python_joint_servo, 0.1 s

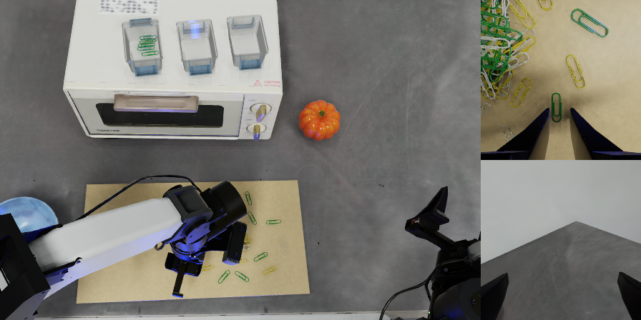R joints -35 2 10 -10 -12 18, 210 -403 197, 91 -40 -7, -41 -86 -30, 88. L joints -57 108 71 -54 -1 46, 182 29 15, -2 3 -100, -97 23 2, 16. Camera -5 2 857, 41 -8 -91, -3 -100 7
right.servo_j([-0.615, 0.043, 0.180, -0.180, -0.208, 0.320])
right.gripper.move(0.088)
left.servo_j([-0.998, 1.891, 1.240, -0.942, -0.011, 0.803])
left.gripper.move(0.016)

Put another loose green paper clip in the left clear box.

left.servo_j([-0.997, 1.901, 1.224, -0.903, -0.014, 0.795])
left.gripper.move(0.000)
